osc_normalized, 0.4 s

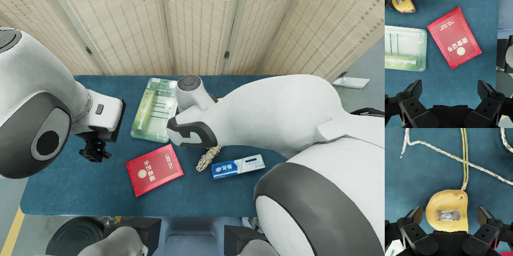R 498 42 30, 0 0 -100, -94 -34 0, 85. L 325 250 303, -1 2 -100, -100 1 1, 85. Camera 188 3 766, 38 4 -92, 9 -100 -1

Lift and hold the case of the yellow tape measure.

[0.003, 0.000, 0.006, 0.000, 0.000, 0.000, -1.00, 0.000, 0.000, 0.000, 0.000, 0.000, 0.000, -1.00]
